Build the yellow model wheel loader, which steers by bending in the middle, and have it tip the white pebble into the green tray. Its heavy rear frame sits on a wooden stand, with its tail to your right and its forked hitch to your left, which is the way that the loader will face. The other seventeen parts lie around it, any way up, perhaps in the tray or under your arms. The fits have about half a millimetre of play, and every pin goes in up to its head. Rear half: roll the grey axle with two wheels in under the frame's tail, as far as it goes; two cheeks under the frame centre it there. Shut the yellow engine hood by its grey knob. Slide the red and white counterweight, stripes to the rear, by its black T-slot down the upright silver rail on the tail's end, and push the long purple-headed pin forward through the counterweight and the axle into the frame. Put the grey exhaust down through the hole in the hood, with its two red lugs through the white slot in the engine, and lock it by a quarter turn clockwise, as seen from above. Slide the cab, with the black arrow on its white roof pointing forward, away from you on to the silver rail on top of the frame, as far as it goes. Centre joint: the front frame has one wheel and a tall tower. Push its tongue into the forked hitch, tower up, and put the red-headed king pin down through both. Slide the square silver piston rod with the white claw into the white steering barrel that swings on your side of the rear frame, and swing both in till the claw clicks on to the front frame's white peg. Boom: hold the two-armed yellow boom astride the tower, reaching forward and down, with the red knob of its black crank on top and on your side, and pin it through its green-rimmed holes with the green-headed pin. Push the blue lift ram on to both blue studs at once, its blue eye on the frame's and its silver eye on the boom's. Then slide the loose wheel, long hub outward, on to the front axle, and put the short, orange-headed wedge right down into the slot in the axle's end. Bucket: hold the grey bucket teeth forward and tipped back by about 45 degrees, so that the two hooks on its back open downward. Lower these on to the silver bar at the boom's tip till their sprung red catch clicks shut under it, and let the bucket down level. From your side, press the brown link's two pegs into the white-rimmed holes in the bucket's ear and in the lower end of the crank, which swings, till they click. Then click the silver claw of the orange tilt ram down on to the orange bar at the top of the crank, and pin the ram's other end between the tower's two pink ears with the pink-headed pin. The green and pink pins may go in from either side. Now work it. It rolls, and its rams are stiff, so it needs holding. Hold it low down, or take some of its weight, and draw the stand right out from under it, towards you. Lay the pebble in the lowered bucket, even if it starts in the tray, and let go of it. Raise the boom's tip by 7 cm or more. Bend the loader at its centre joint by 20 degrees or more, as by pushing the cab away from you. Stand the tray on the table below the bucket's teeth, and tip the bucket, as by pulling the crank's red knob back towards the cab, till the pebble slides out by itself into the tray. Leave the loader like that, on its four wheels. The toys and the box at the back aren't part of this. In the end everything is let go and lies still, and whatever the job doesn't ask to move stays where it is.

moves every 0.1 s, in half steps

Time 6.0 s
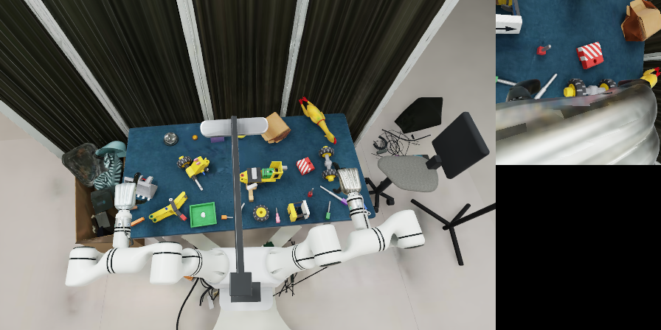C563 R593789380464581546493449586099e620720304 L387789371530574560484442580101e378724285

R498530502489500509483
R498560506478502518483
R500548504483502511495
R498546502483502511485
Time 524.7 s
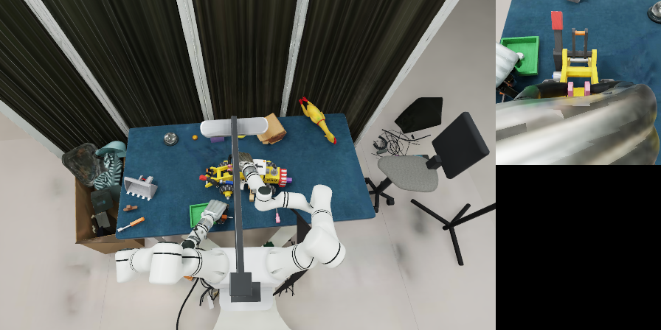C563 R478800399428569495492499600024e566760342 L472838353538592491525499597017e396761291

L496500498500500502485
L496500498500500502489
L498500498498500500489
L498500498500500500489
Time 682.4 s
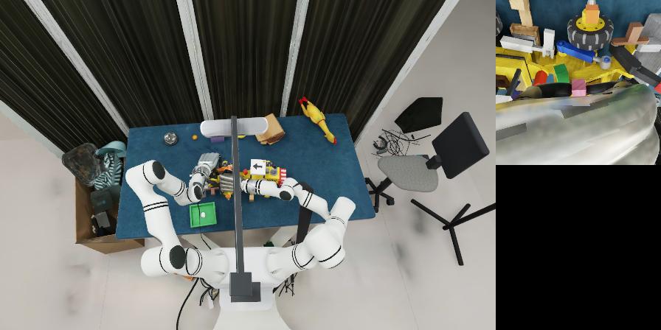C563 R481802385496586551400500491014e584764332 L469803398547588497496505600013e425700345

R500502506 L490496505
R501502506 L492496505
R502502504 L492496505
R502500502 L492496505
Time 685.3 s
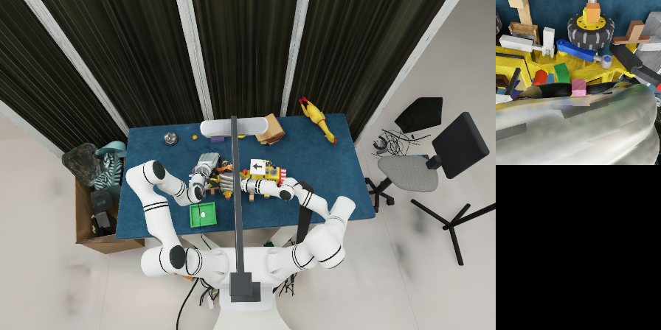C563 R481801386496586551400500491014e584763332 L469803398547588498495505600014e425700345

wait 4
R498500502
R498500504
R498500504
R498498504
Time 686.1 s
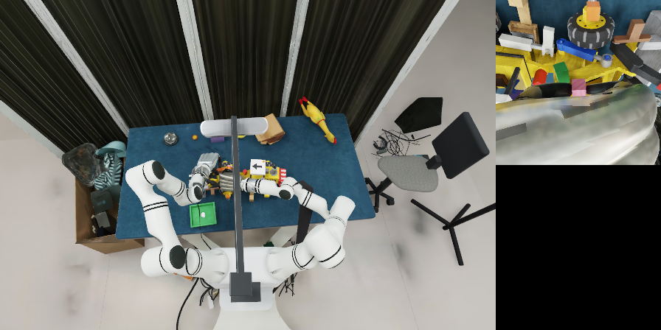C563 R481802387496586551400500491014e584763332 L469803398547588498496505600014e425700345

hold
hold
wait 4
R498500502
R500500504
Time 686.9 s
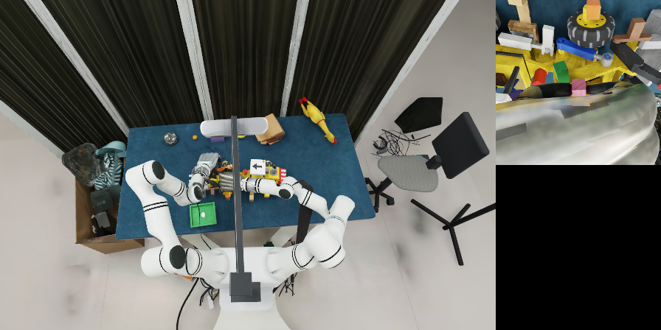C563 R480802387496586551400500491014e583763333 L468803398547588498496505600014e425700345

hold
R500500504
hold
hold
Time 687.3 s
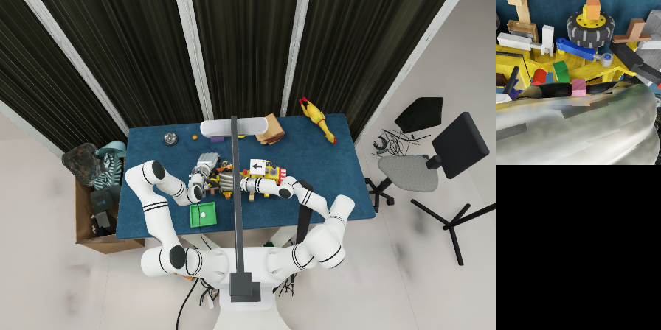C563 R480802387496586550400500491014e583763333 L468803398547588498496505600014e425700345

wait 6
R500498502502500500514
R500498502502500500514
R500498502502500500509
hold
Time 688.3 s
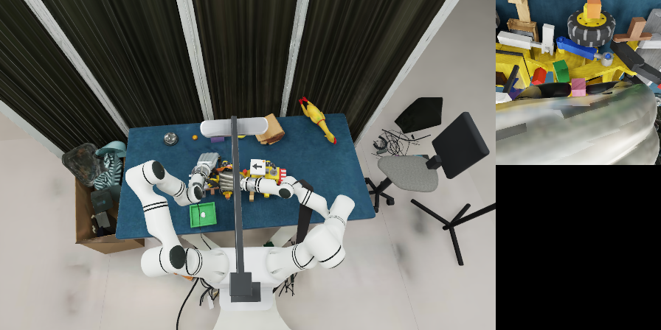C563 R480802388496586551400500491017e583763333 L468803398547588498496505600014e425700345

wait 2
R500500498500500500505
R500498498500500500505
R499490492
R499482488
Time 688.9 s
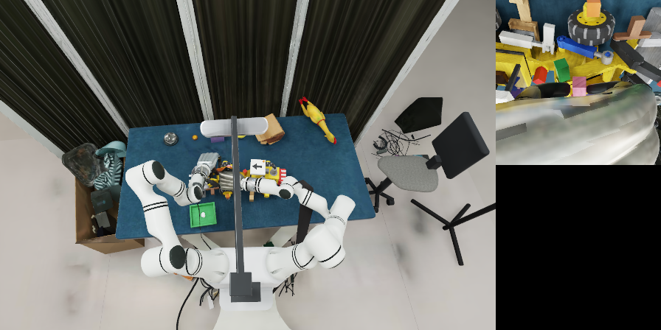C563 R481800387496586551400500492019e584763333 L468803398547588498495505600014e425700345

R506476480500498500505
R512476473500500500505
R523482464500500500507 L500488500500500500505
R534488459502498500506 L502474500500500500505
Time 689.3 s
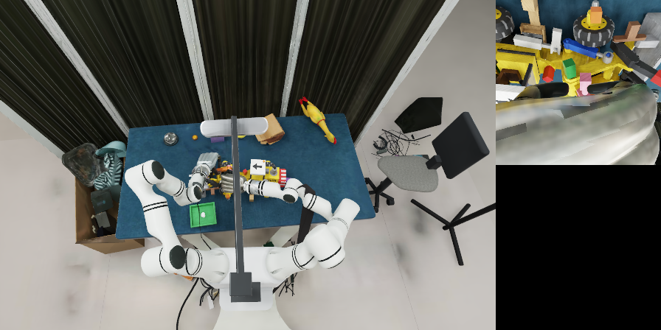C563 R484795382495585552400500491023e588763329 L468802398547588498495504600014e425698344

R540492457500500498508 L491468507502500504500
R538494455498500498507 L483472507499500508500
R520496472 L471484510497500512495
R507502489 L467496511497502512495
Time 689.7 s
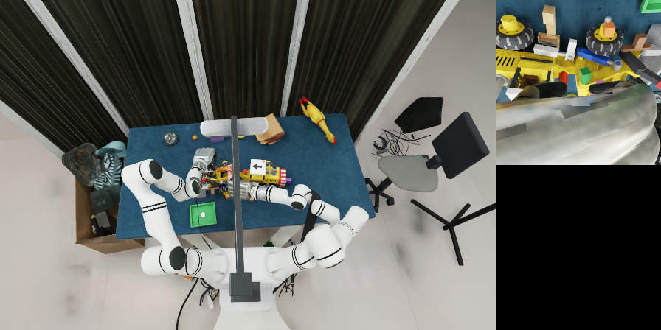C563 R490794376496585552400500492027e593764323 L463797401541591499494504600015e426692342

R499502494 L471500512497502510500
R497502494 L486500505
R497502494 L490500503500500504495
R497502494 L486502503498500506495
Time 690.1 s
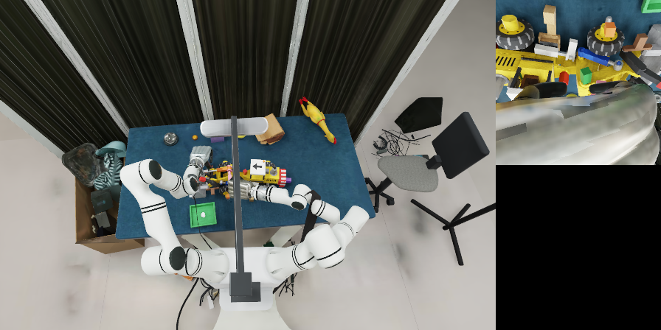C563 R491794376496585552400501492028e594764323 L458797402536593498494504600012e426690342

R497502494 L486500505498500506500
R497502494 L490498503500502504500
R497502494 L492500503500502504500
R496500496 L490502503498502506500
